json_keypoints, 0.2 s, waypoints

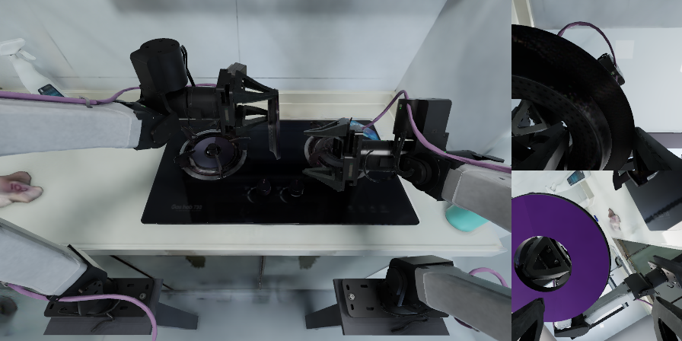R 229 -124 211, 22 95 -20, -51 -6 -86, 75. L 275 -41 291, -2 -100 -1, 0 -1 100, 41. Camera -63 -15 544, 60 0 -80, 0 -100 0
{"right": {"points": [201.7, -238.9, 235.7, 253.2, -121.6, 252.3, 204.2, -127.3, 170.7]}, "left": {"points": [277.4, 79.2, 291.9, 275.5, -41.0, 321.3, 275.3, -40.5, 260.1]}}

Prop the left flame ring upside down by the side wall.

{"right": {"points": [200.8, -239.2, 239.2, 251.1, -121.6, 258.6, 203.9, -127.1, 174.7]}, "left": {"points": [275.6, 75.9, 292.7, 270.3, -44.0, 302.5, 270.5, -44.0, 282.5]}}
